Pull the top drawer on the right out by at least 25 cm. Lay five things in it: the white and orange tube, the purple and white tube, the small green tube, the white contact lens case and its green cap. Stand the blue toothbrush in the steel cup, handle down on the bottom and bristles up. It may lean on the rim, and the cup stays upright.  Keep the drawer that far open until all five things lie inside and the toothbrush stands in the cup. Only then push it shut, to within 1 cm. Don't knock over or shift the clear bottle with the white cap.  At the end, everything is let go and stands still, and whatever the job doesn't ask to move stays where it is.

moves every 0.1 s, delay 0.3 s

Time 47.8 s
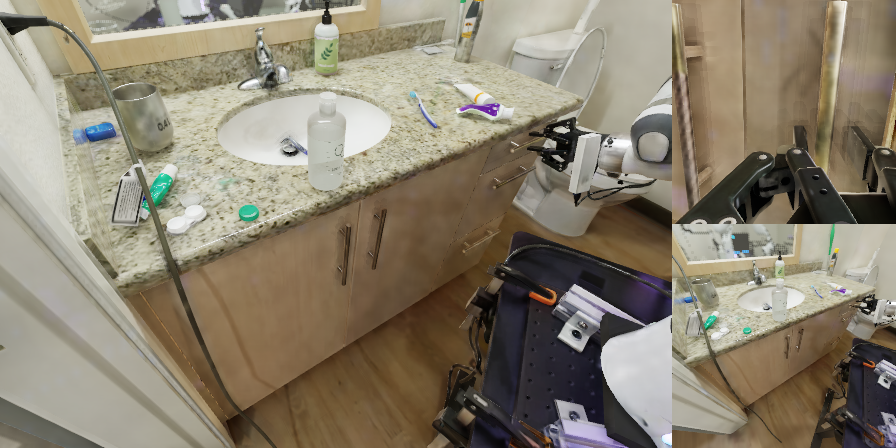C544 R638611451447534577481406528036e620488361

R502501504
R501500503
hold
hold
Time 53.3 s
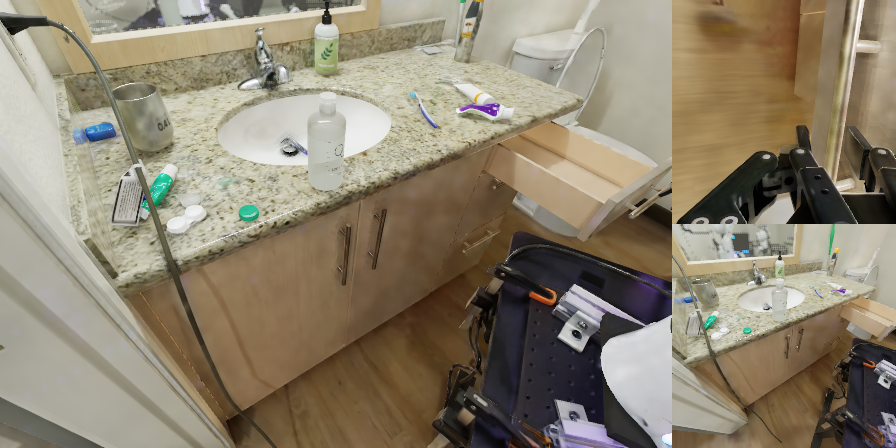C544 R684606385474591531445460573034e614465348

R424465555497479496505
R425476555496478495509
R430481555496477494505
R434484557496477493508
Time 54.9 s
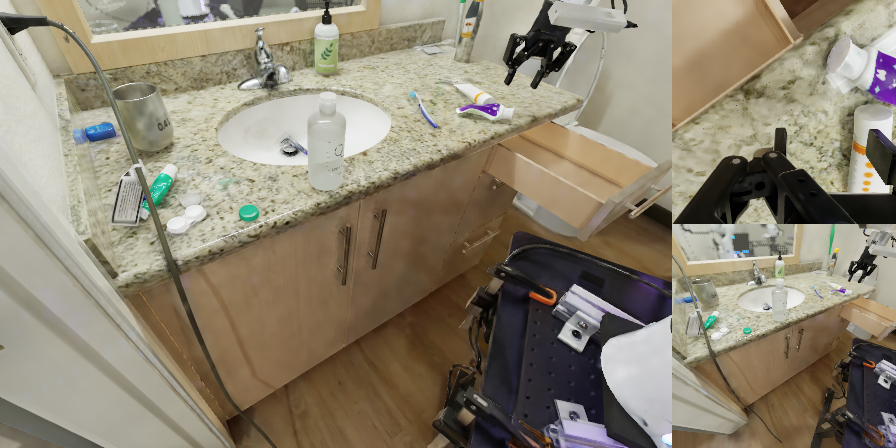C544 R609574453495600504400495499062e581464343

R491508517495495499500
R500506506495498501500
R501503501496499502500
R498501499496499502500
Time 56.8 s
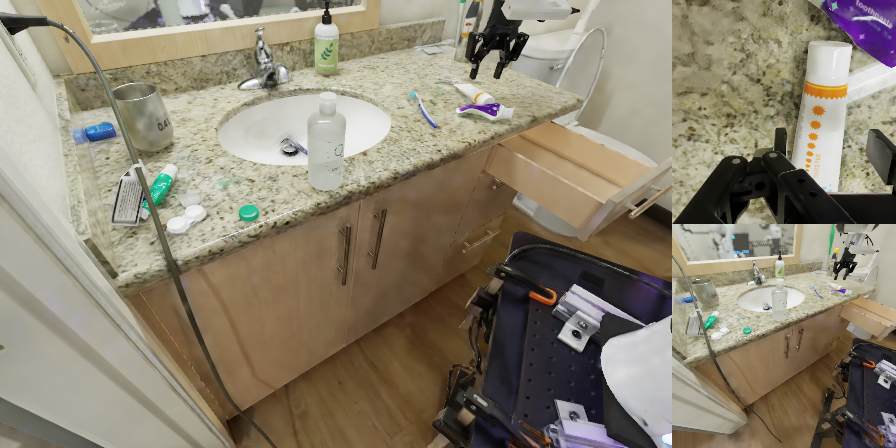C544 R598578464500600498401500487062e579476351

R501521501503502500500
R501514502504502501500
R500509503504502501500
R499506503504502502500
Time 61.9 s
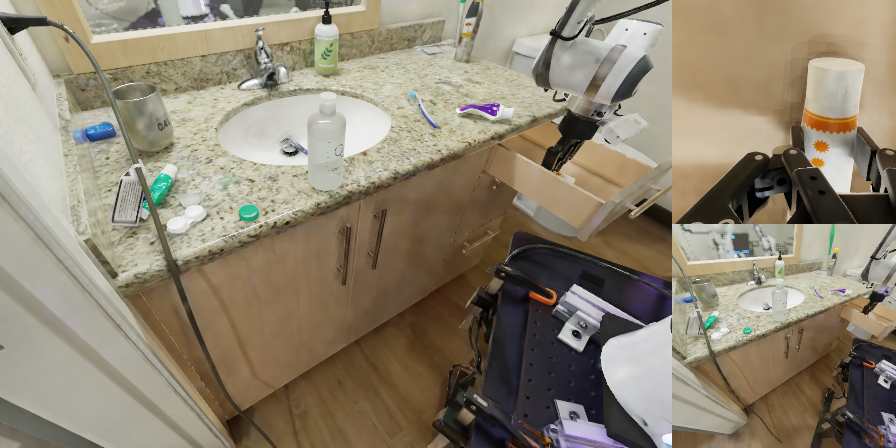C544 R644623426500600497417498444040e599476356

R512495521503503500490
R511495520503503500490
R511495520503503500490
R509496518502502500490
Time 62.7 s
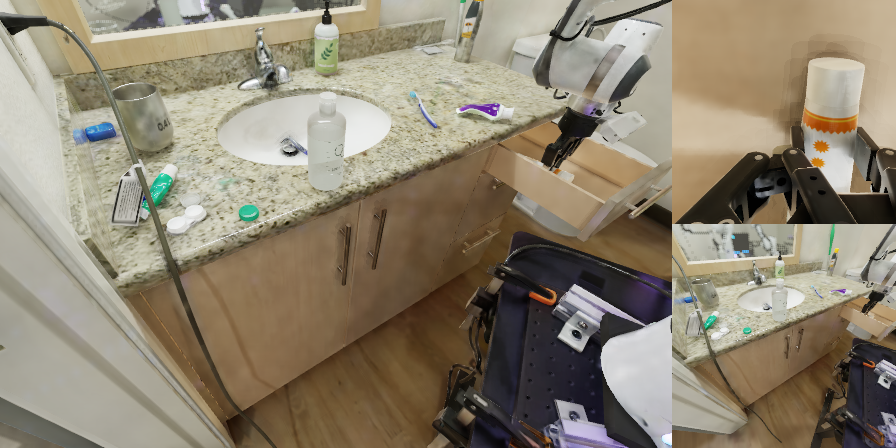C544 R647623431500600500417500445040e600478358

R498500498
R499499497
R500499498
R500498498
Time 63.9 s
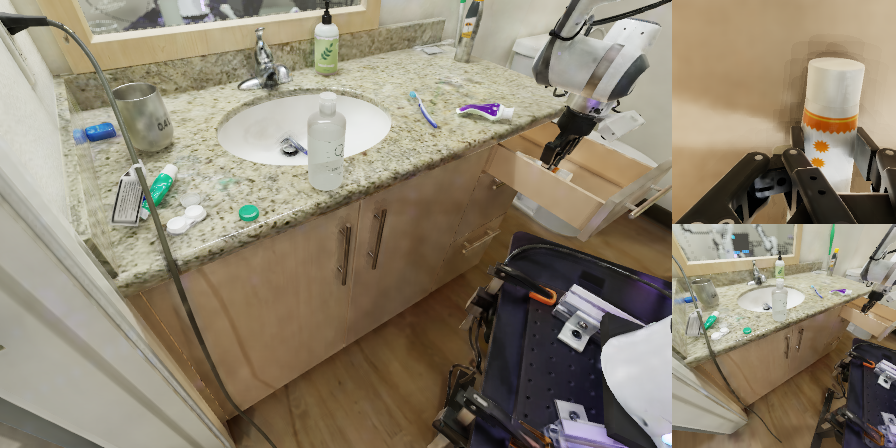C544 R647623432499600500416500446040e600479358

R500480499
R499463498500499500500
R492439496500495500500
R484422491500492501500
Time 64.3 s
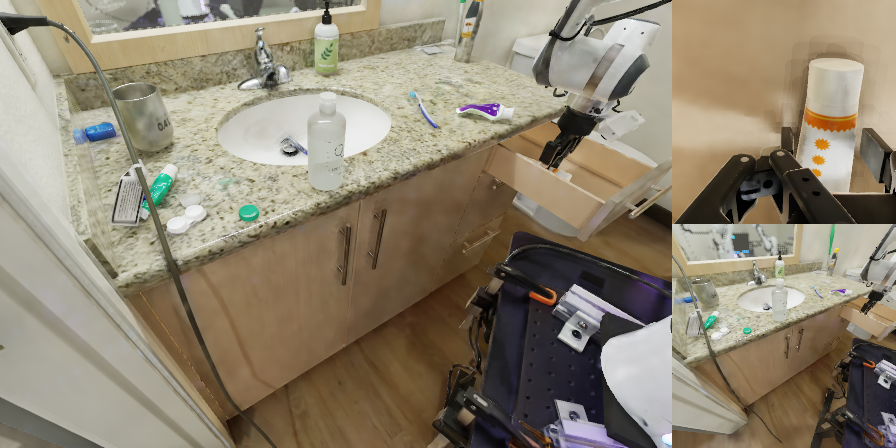C544 R647623432500600500416500445053e600479358

R468415486500486502505
R454416481500482503505
R440423479499480503507
R433430480499479503500
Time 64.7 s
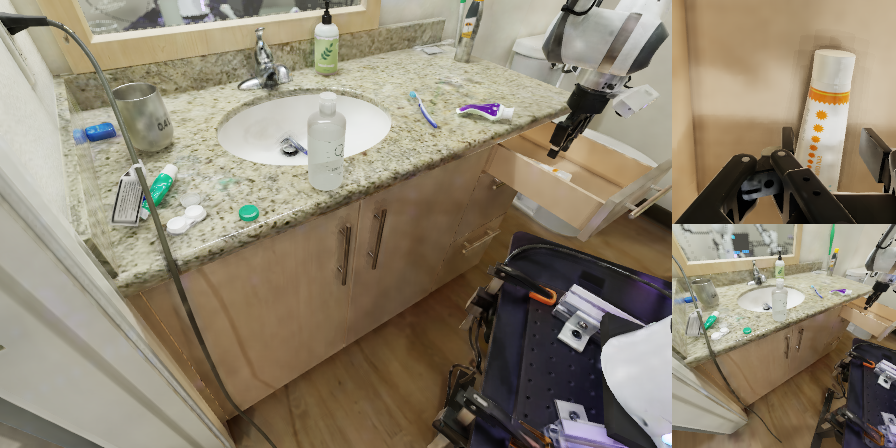C544 R647607434503600500420502440054e598470352

R425444490499478502500
R421455501500478502500
R421473515500479501500
R421488526500480501500
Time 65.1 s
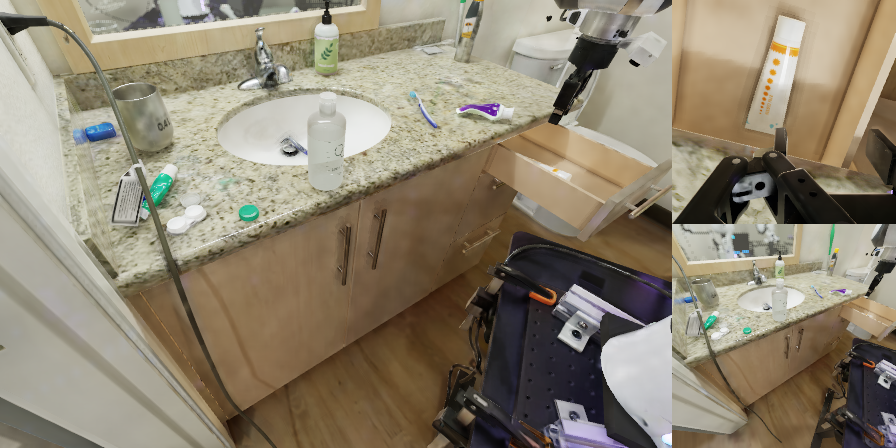C544 R631584431502600499434501425062e596455338

R433500530499484500500
R445508532499488499500
R469511526499492498500
R486511519499496498500
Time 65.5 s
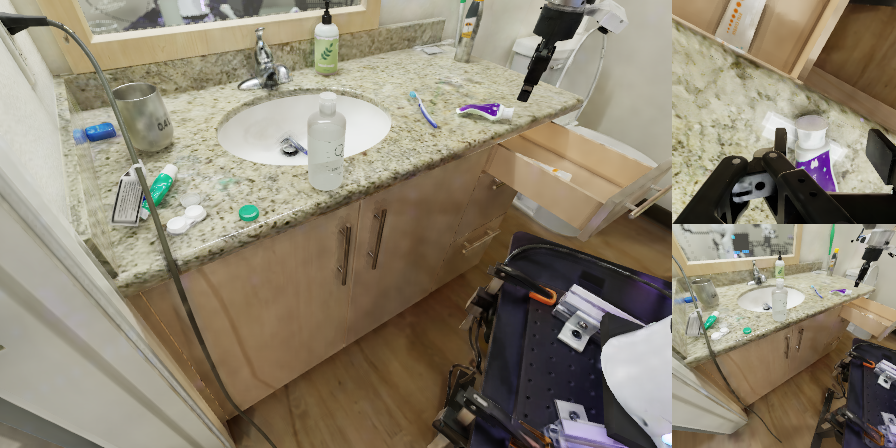C544 R606574434500600500451500413062e593451331

R496509513
R499506510
R499503509
R499503508
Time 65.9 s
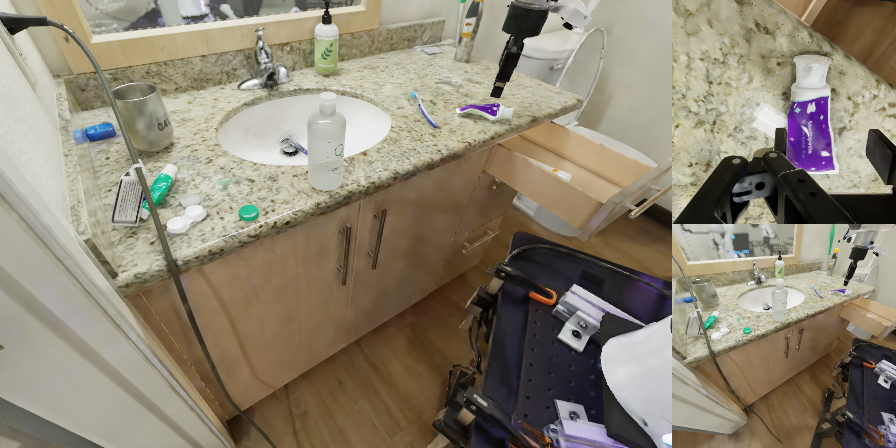C544 R596575439501600500458500409062e589454333

R499503507
R499504505
R498503503
R498502501
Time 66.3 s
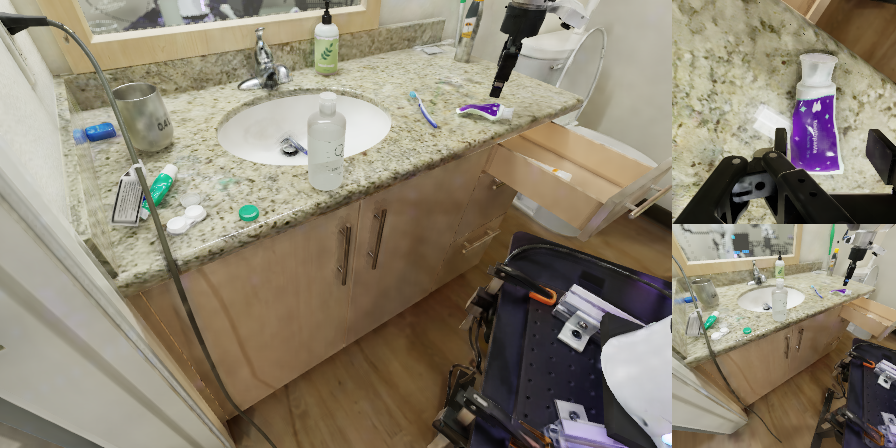C544 R596575441501600499458500409062e589455335

R498500500
R498499499
R498499499
R498499499
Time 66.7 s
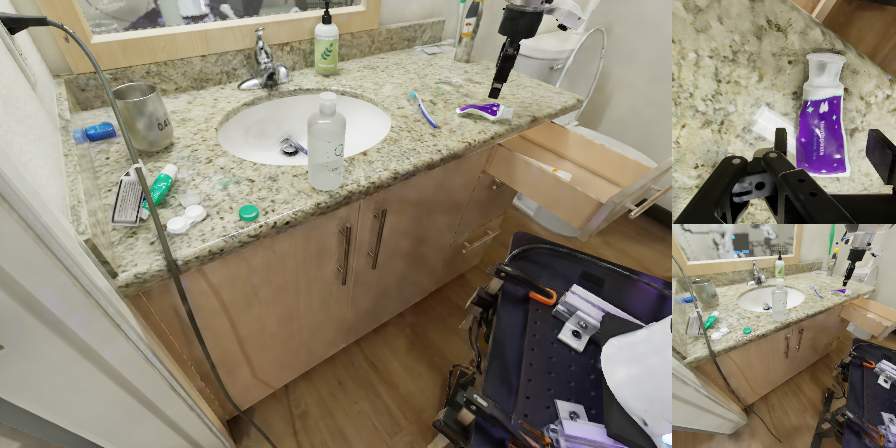C544 R596577442502600499458500409062e588456336

R498499499
R499499499
hold
hold
hold
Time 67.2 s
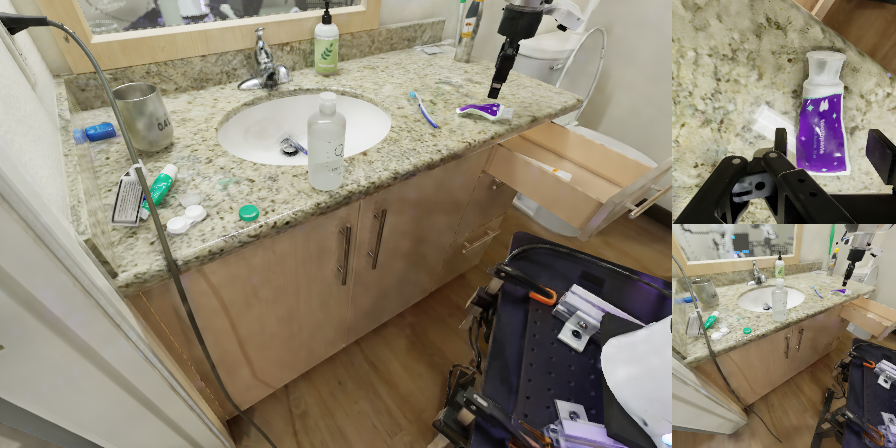C544 R596577442502600499458500409062e588456336

hold
R501511497500498501500
R503523496500497501500
R504529496
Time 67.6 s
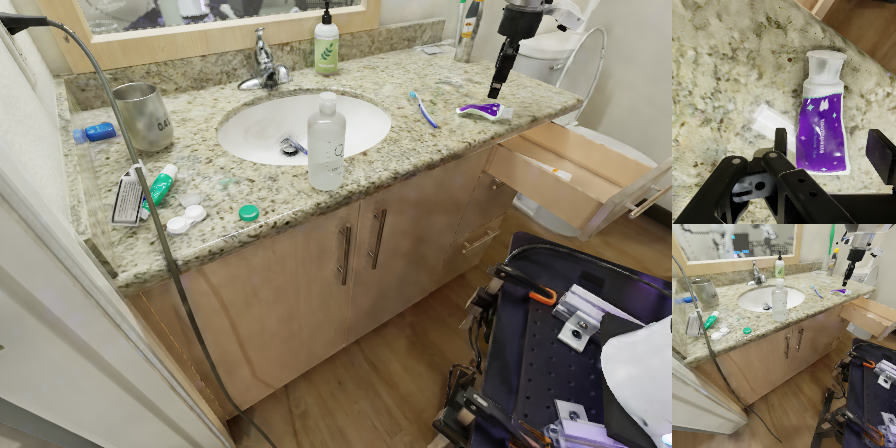C544 R596577442501600499458500409062e588456336

R505533498
R504529502502499498500
R503525504503499498500
R502518504503500498500
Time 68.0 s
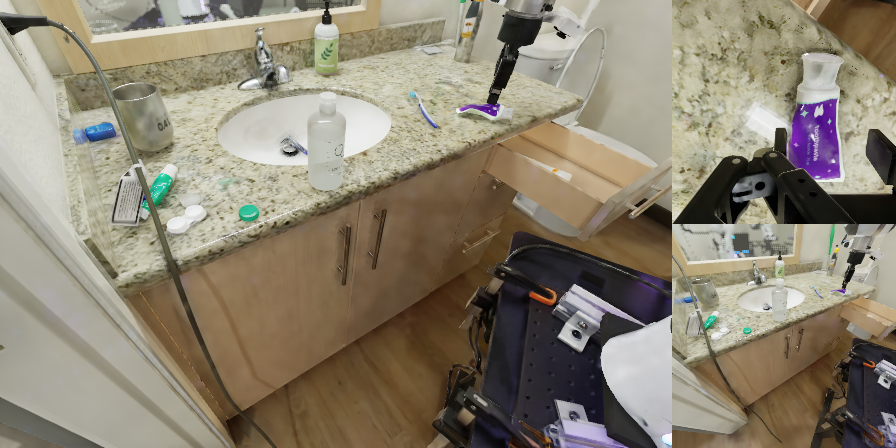C544 R596580440499600497460497408062e588457337

R502514504503500499500
R503510504503500499500
R503507504503500499500
R504506504503500499460
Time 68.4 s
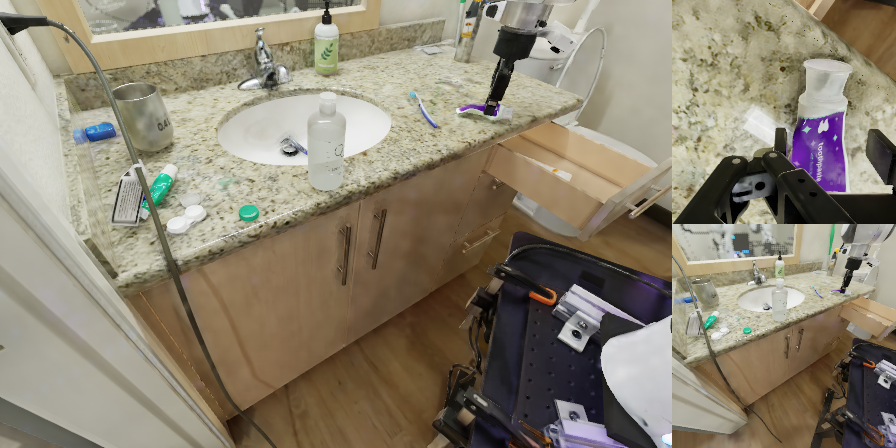C544 R596586440500600497461497408062e588459340

R503505504503500499460
R503505504503500499460
R502505502502500499460
R501505501501500499460
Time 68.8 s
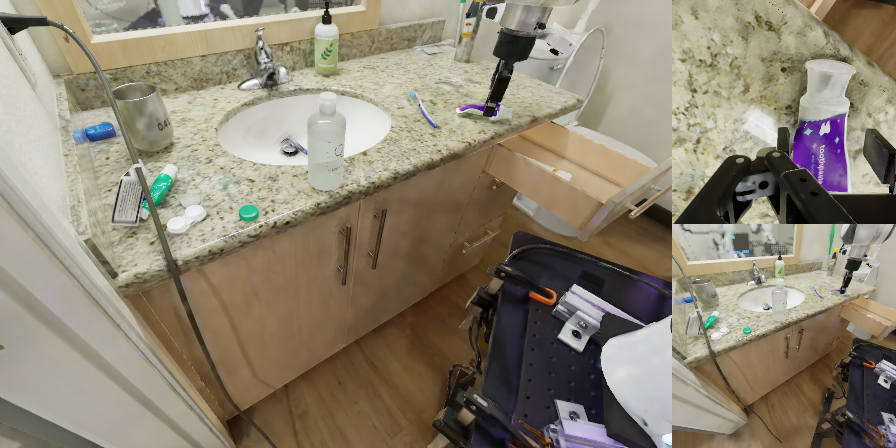C544 R596587440499600498461498408049e588459340

R501505499501500499460
R501505499500500499460
R501504498
R501504498
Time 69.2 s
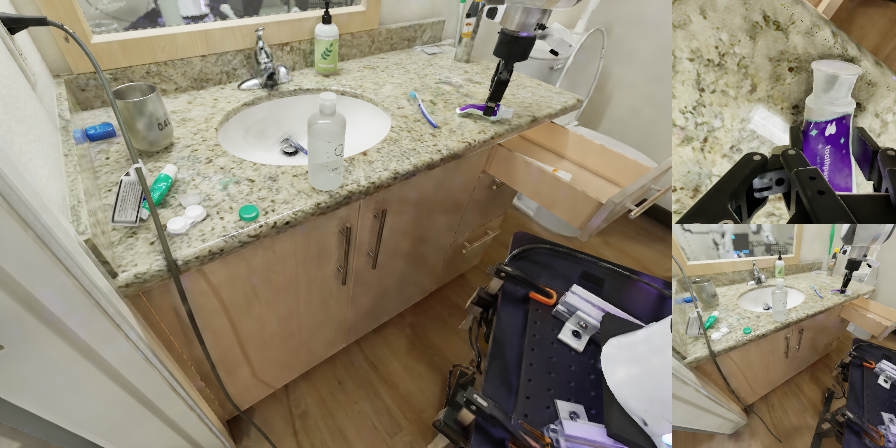C544 R596587441500600499461499408042e588459340

R501503498
R501503498
R501503498
R501503498
R501502498
R501502498
R501502498
R501502498
R501502498
R501502498
R501502498
R501502498
R515492493499502499490
R528481489499503499490
R551471479499507499490
R568460471500511500490
R578454465500514501490
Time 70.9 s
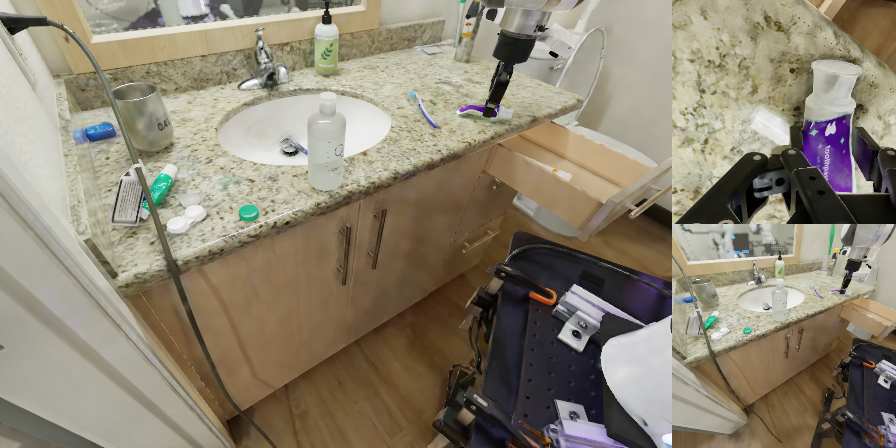C544 R597588441500600500461500408042e588459340

R579452463501515502490
R579461464501517503490
R578473466501517503490
R576491475500518503490
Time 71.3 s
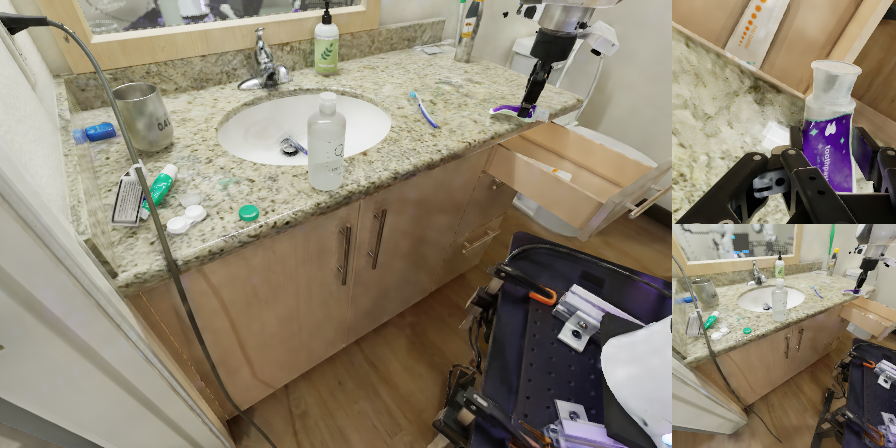C544 R618584435503600499450501413042e593456337

R576506483501518502490
R566526501501519502490
R559542517502520501490
R544556534501518500490
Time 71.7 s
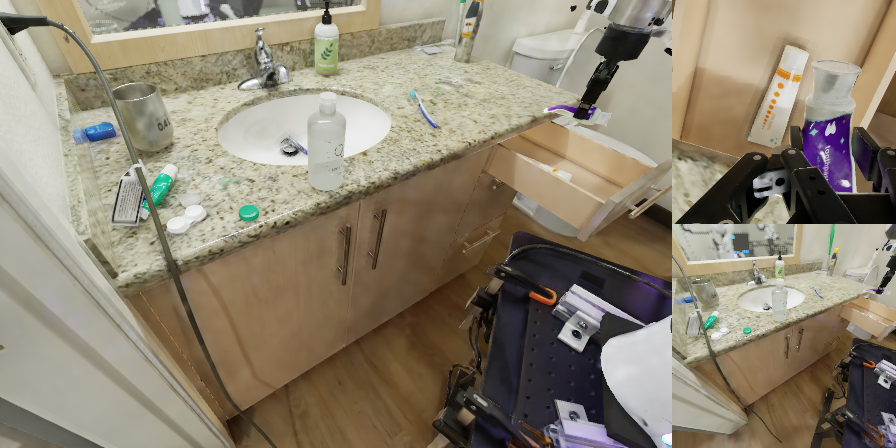C544 R648581424501600499433500426042e602453336

R531564546501515500490
R515564551501511500490
R504561552502510500490
R495550549502508500490
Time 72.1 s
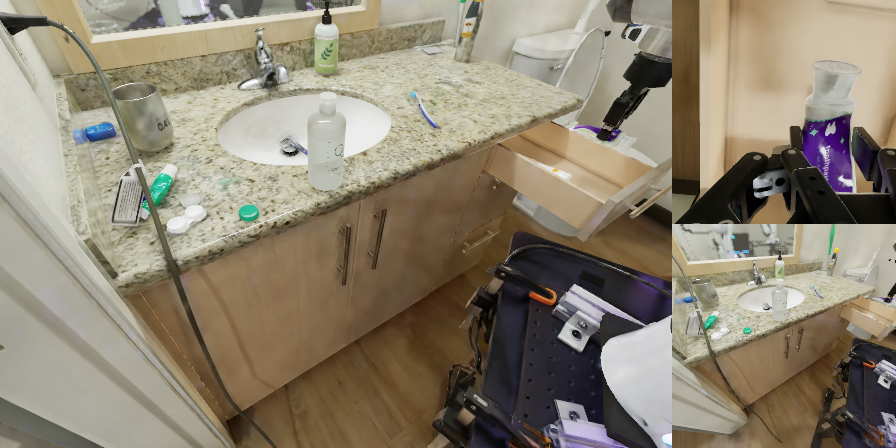C544 R662594424500600499421499439041e607460344

R490539546502506500490
R489524540503504500490
R490514536503503500490
R494503530503503501490
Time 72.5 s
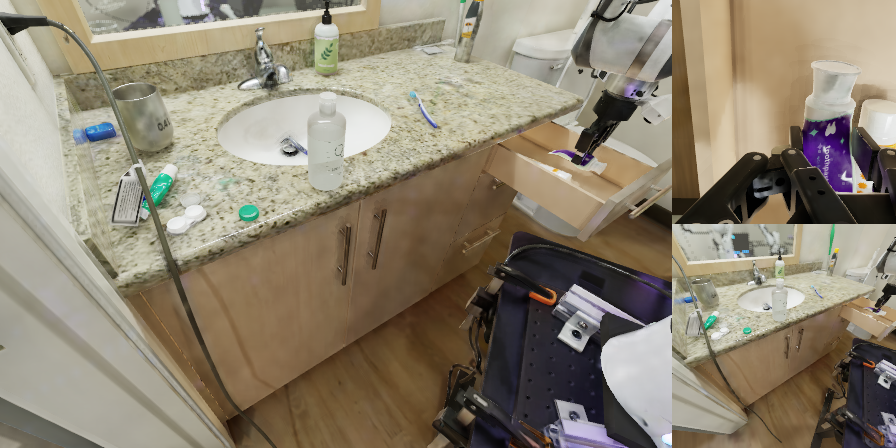C544 R663615432500600497417499445041e609477357

R496497526503503501490
R497494522503503501490
R497494518503503502490
R497494517503503502490
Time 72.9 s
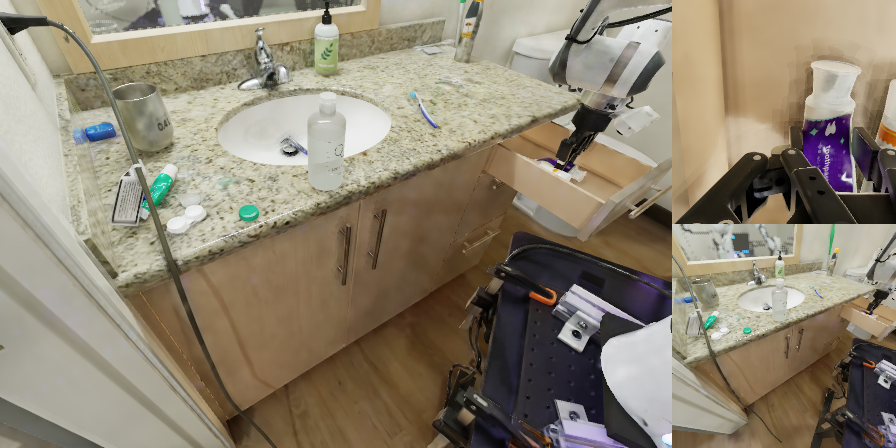C544 R660624437502600497416500445042e608485361

R497493516503503502490
R497493516502503502490
R497493516502502501490
R498494514
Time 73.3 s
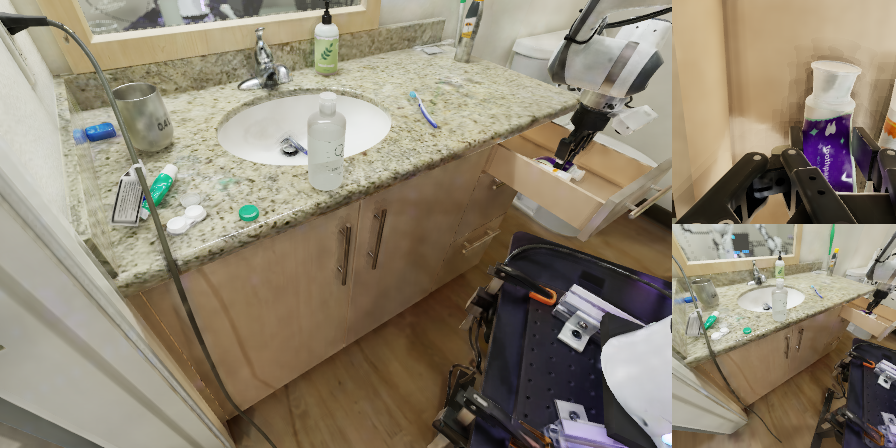C544 R660624438502600498416500446041e608486362

R499494509
R500495504
R501495500
R500496498
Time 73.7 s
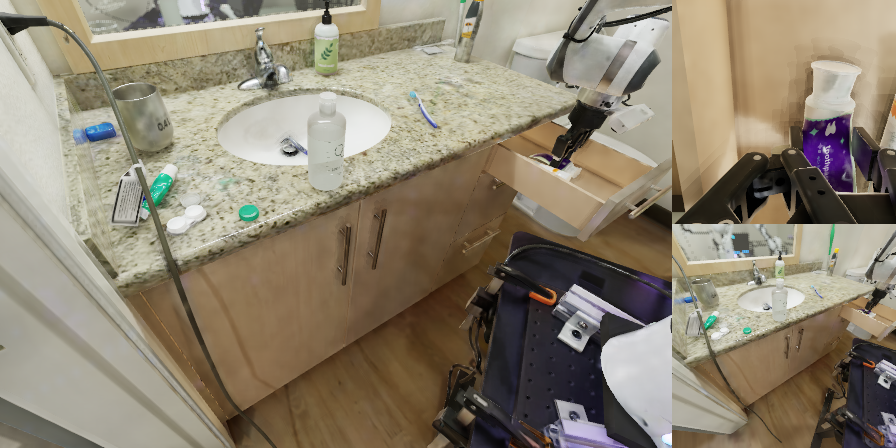C544 R659623442501600500415501447041e609486362

R499497497
R499497497
R499497497
R499497497
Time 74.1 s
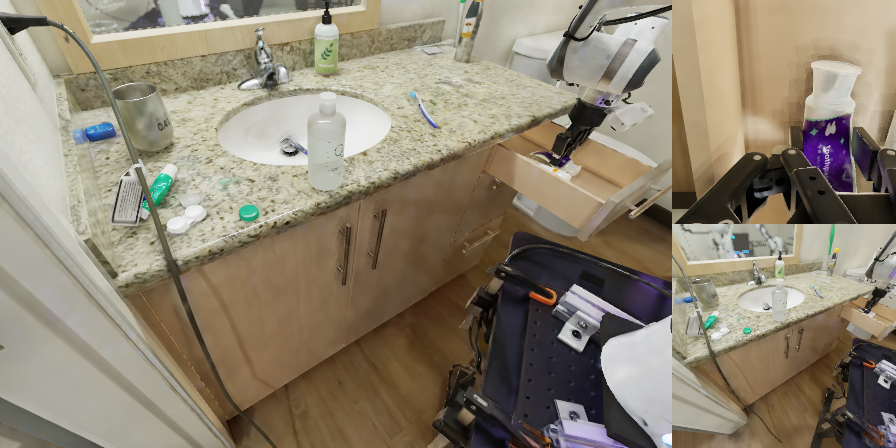C544 R660623443501600501415501448041e609487362

R500497498
R500497498
R500497498
R500497498
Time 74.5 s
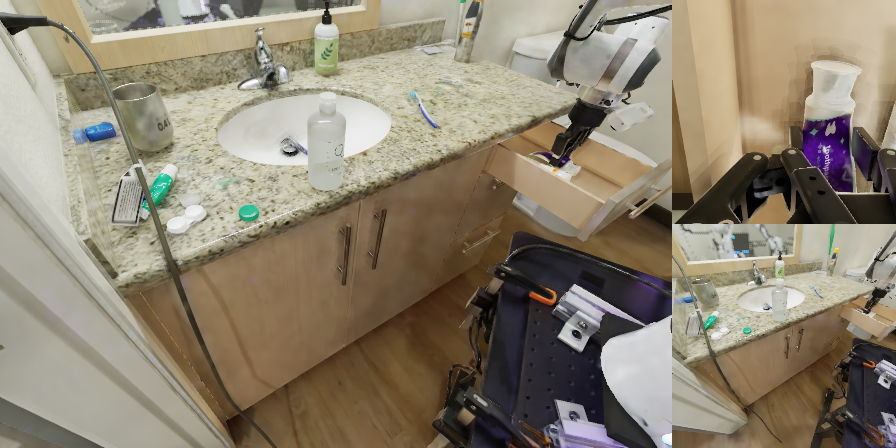C544 R659623443500600500415500448041e609487362

R500497498
R500498498
R500499497
R500500497
R500500497
R500500497
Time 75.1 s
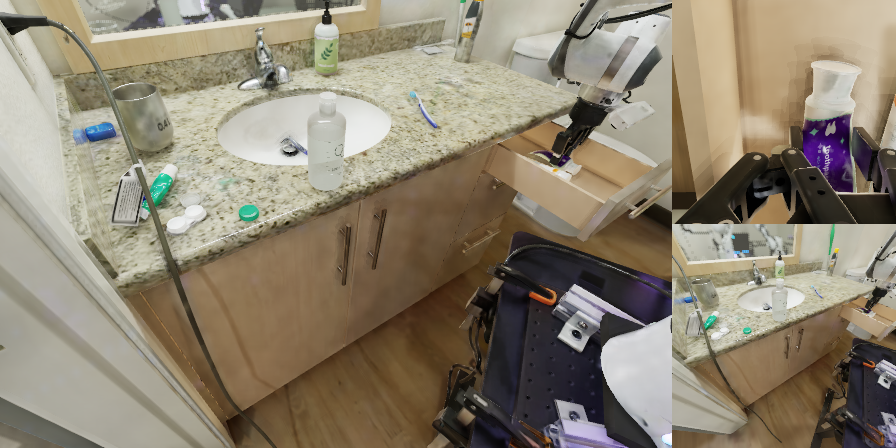C544 R659622443500600500415500448041e609486362

hold
hold
hold
hold
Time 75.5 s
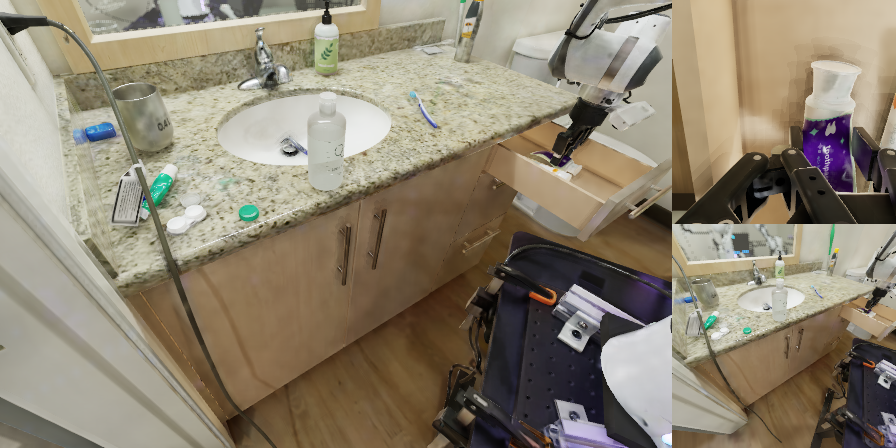C544 R660622443500600500415500448041e609486362

hold
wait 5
R501501501501500500514
R501500501501500500513
R500500501501500500513
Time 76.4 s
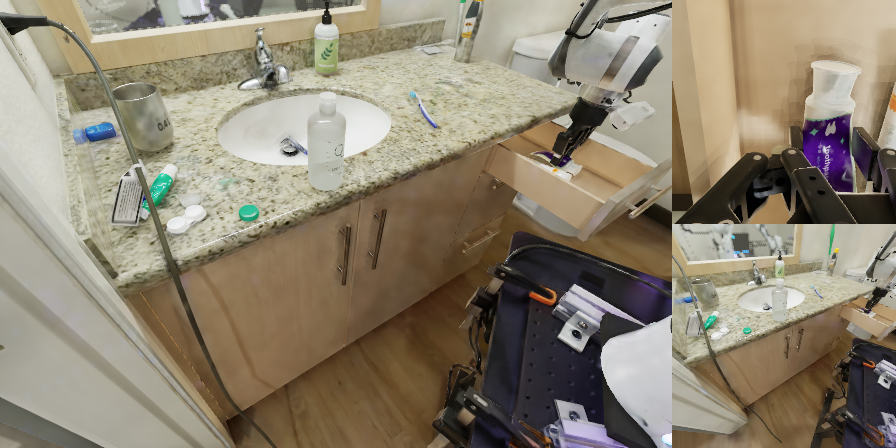C544 R659622442500600500415500448041e609486362

R500500501501500500507
R501483501501503500500
R501465500500507500500
R492441497500510500500
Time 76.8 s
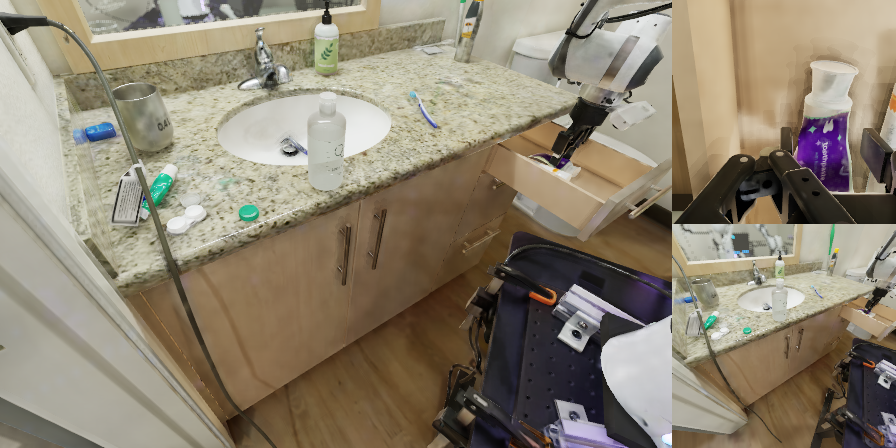C544 R659622442500600500415500448055e609485362

R481424492499512501500
R462418486499512502500
R449418481498512503500
R436427476498510503500
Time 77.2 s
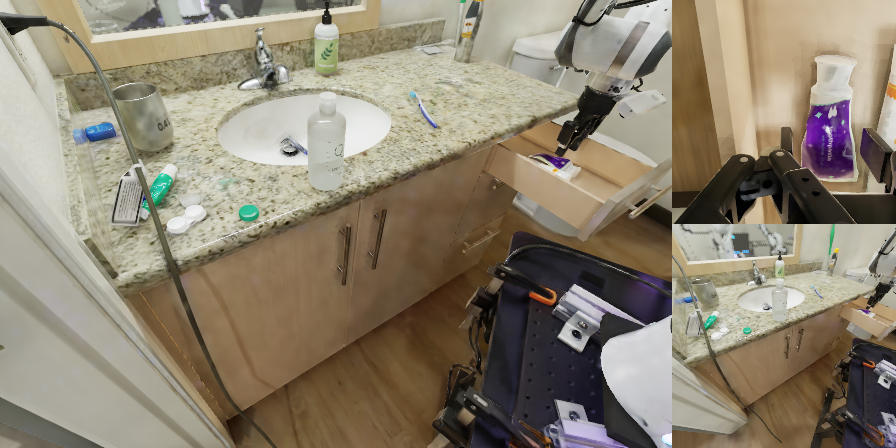C544 R661612444502600501412503453054e607480359

R430434473498509503500
R425443471498507502500
R424447471498507502500
R423451471498506502500
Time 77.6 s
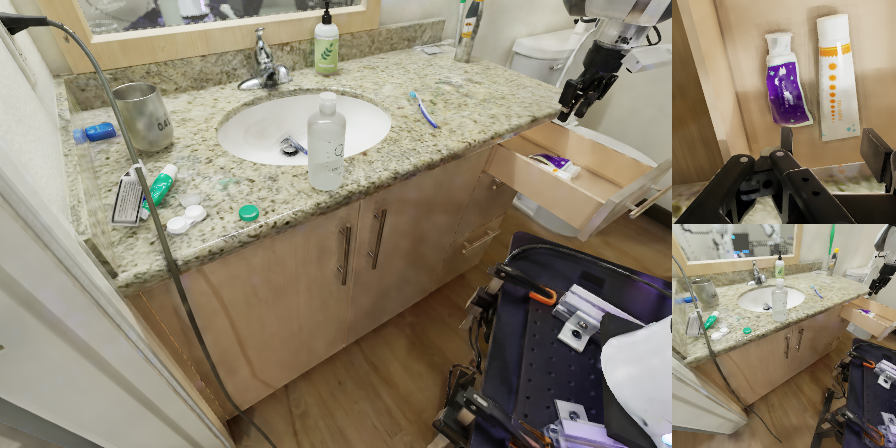C544 R647588442502600502407502462054e600464347

R423453472498506502500
R423454472498506501500
R423456473499506501500
R422458473499506501500
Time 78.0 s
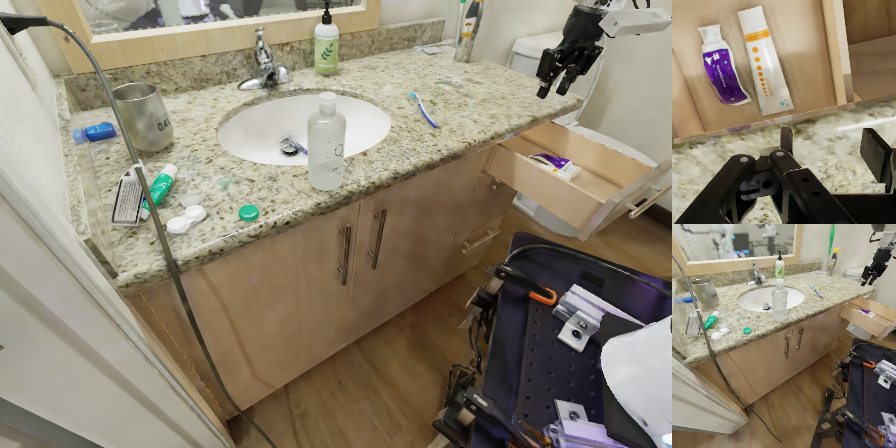C544 R624573436501600501405502468054e595452333

R423460473499507501500
R423462473499507501500
R423463473499508501500
R422466473499508500500
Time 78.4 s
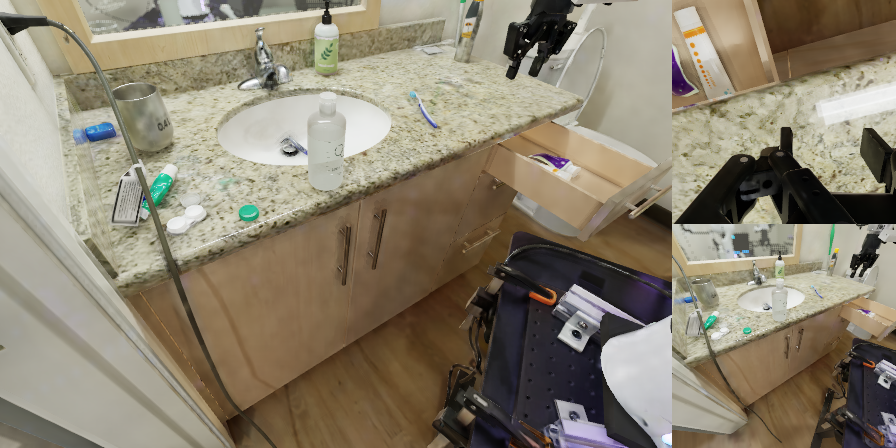C544 R599561429501600501404501472054e595445320

R422467473499508500500
R422470473499508499500
R422472474498509499500
R422473476498510498500
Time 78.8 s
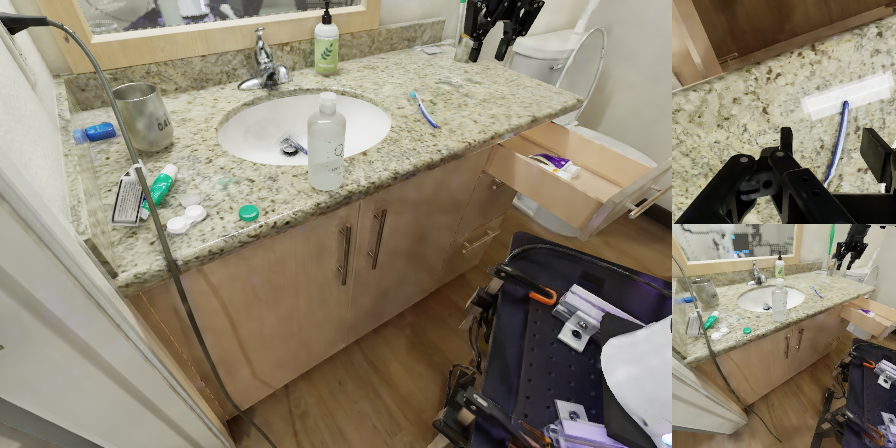C544 R573552422499600501402500479054e596441311

R422474478499510498500
R421477479499510497495
R421479478499510497495
R420483477499510497500
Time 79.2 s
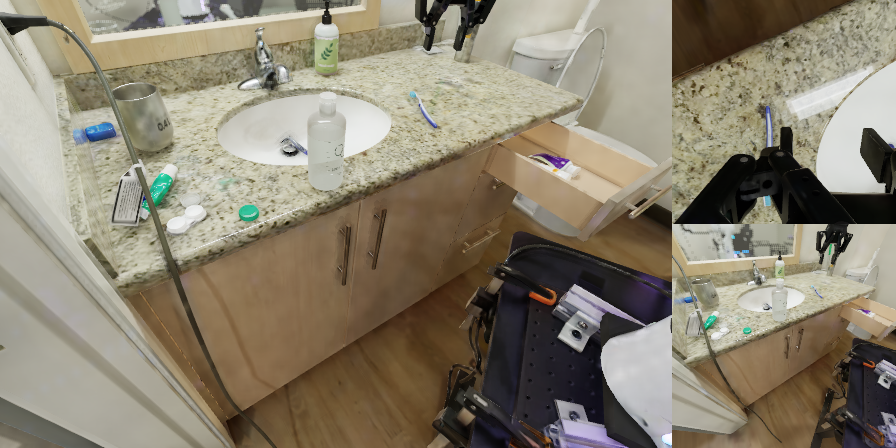C544 R548545412498600500401498486054e596440307

R419488477499510497500
R418494475499511497500
R417499472498511497500
R418505468498511497500
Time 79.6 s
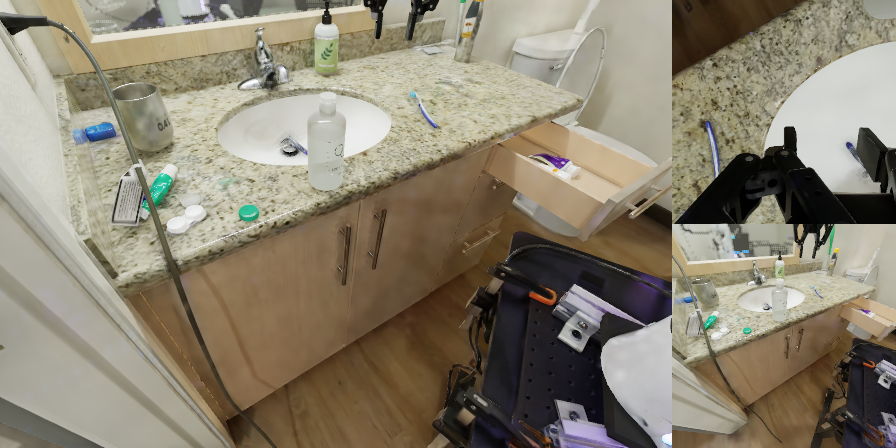C544 R523539402497600501400497494049e591441305

R418509464498511497500
R421517459497511498500
R424523455497511498500
R431532451497511498500
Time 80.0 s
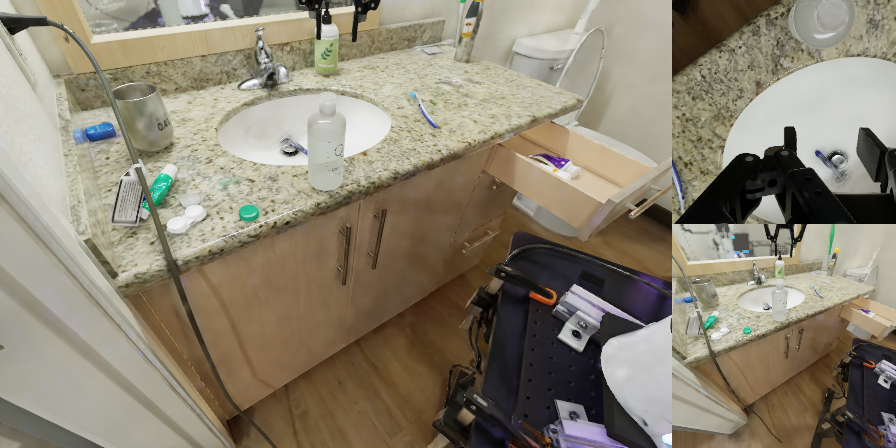C544 R500538390498600502400498503049e583443305

R436539449498511498500
R446550449498510499500
R454558449499509500500
R471567454499508501500
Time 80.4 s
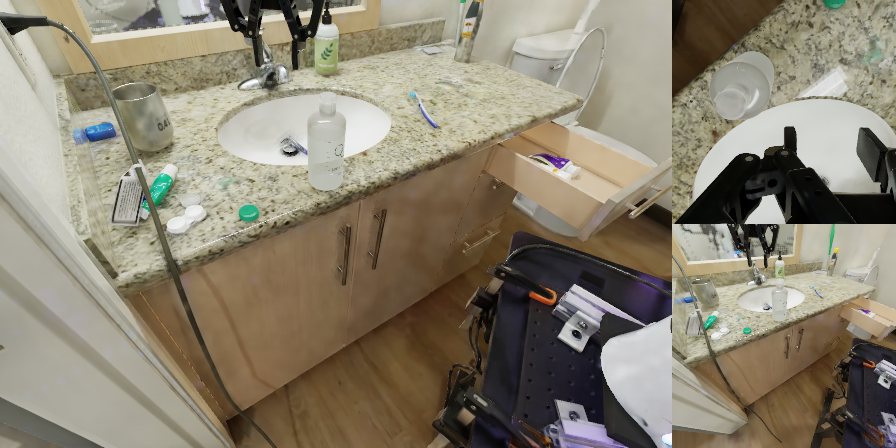C544 R478546372500600501401500513049e572446304

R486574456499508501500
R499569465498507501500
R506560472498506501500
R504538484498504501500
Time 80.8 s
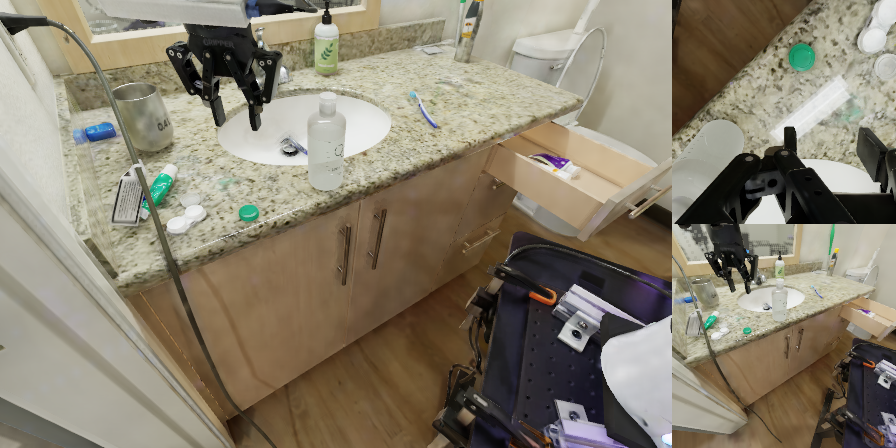C544 R468560357501600501402501519049e565450302

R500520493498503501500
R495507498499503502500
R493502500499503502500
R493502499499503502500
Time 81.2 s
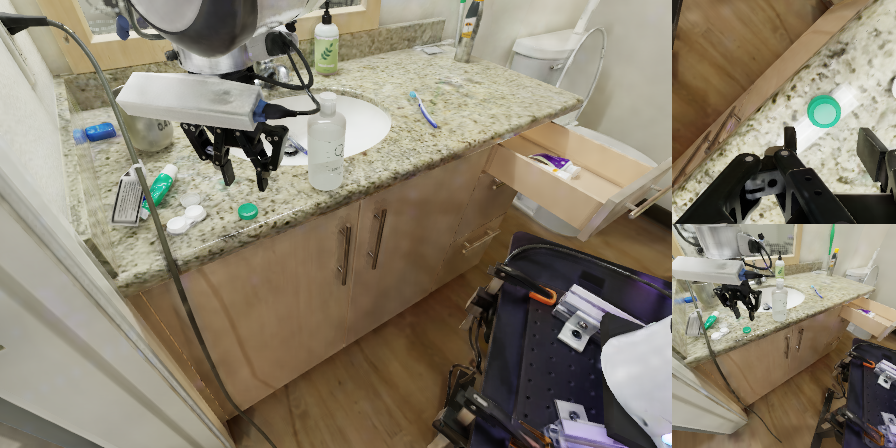C544 R471577349502600501402501521049e561452300

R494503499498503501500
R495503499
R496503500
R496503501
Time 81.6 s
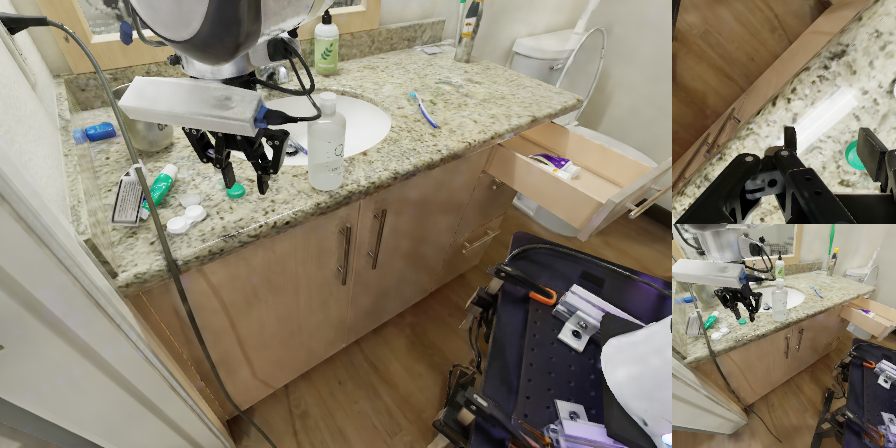C544 R471578348501600501403500523049e561452300

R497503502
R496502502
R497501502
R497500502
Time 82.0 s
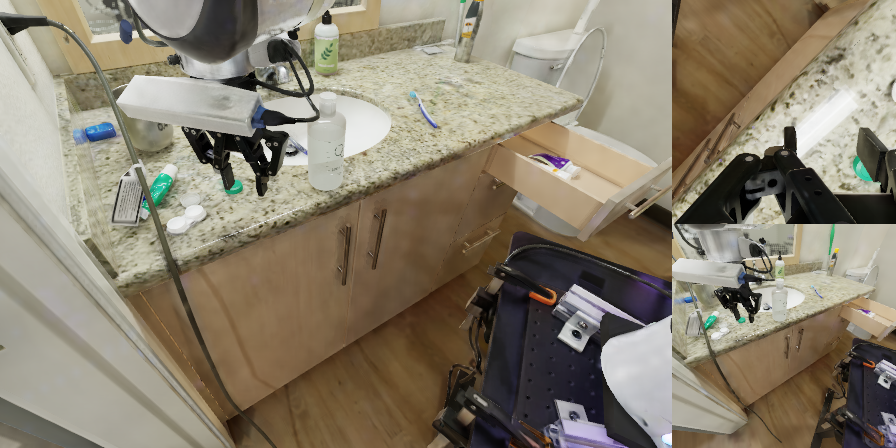C544 R470578348500600499403500524049e561452300

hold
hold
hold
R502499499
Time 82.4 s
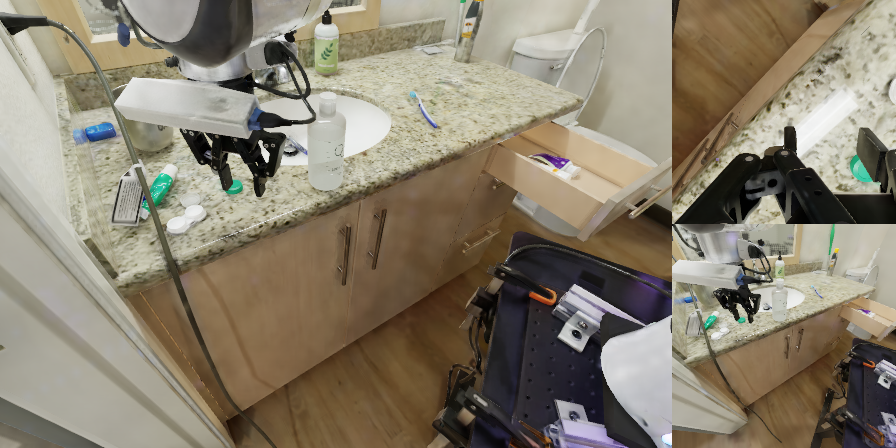C544 R469578348500600500403500524049e560452300

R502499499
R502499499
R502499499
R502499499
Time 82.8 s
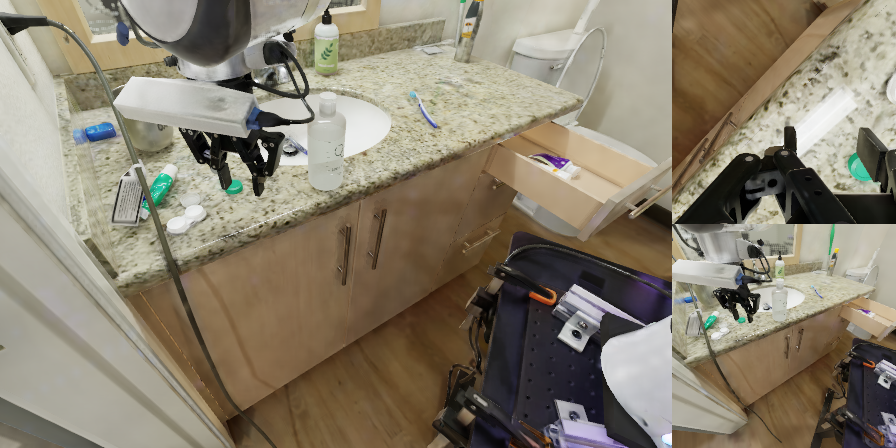C544 R469578348500600500403500524049e560453301

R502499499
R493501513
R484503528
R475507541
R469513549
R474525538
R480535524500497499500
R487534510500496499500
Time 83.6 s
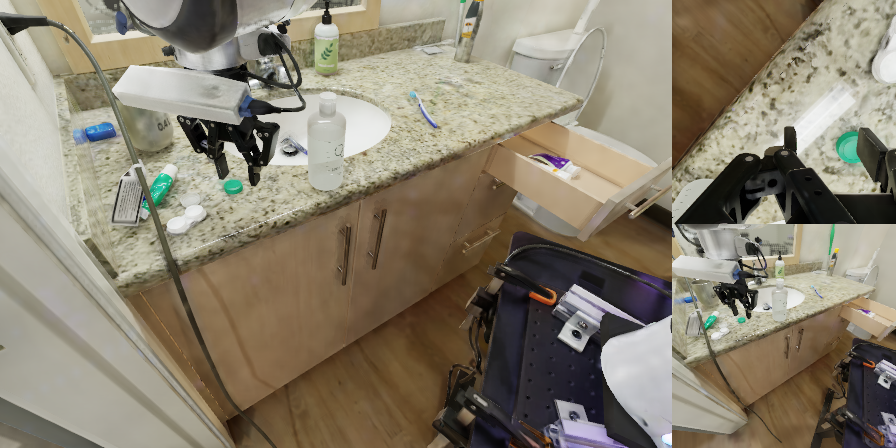C544 R466578356499600500404499526049e557455303

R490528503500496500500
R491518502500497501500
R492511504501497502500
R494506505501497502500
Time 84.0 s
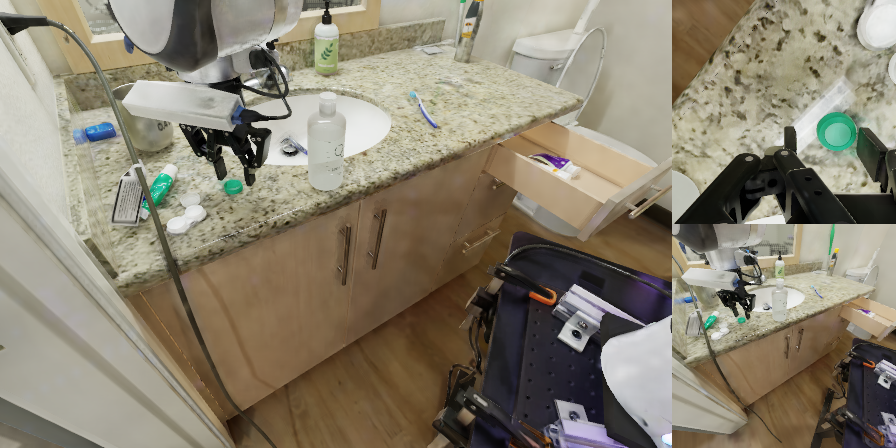C544 R462586363501600499404502527049e550463308

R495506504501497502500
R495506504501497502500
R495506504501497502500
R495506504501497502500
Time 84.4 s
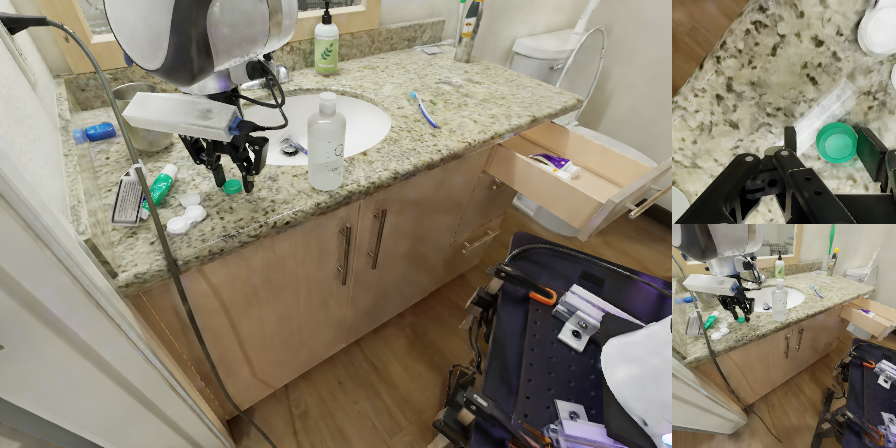C544 R461589362502600499404502526049e548465308

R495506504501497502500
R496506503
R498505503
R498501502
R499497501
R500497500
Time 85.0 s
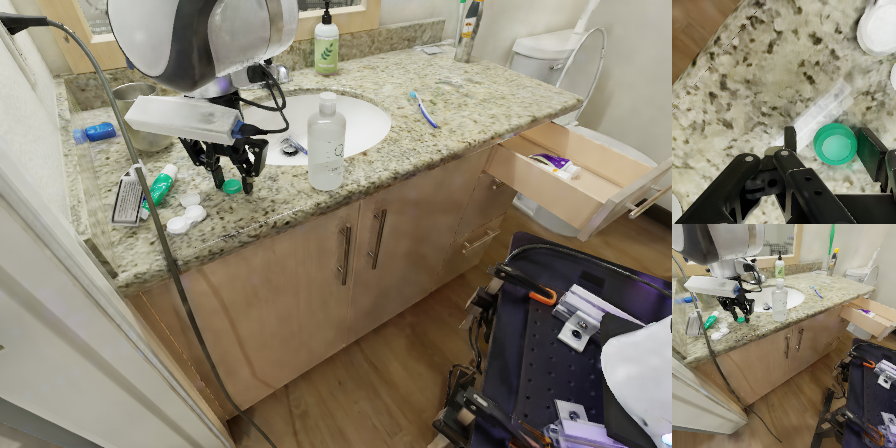C544 R460590363501600499403501524049e548465308

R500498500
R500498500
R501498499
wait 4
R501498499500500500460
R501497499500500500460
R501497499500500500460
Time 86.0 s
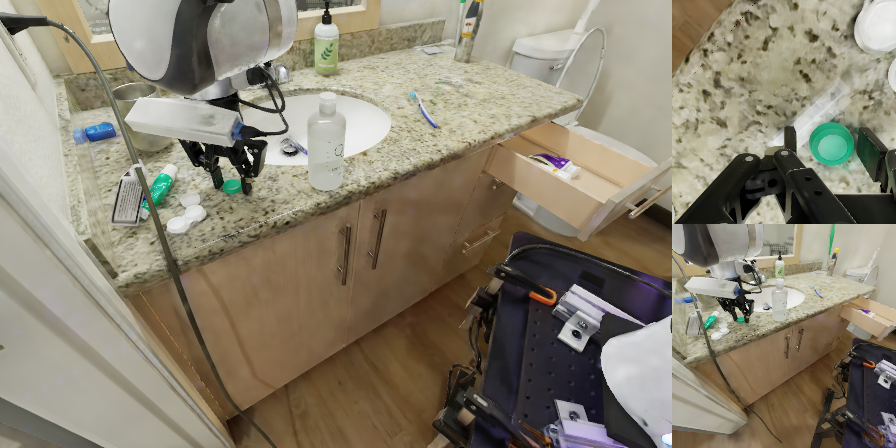C544 R460591364500600500403500524049e548466308

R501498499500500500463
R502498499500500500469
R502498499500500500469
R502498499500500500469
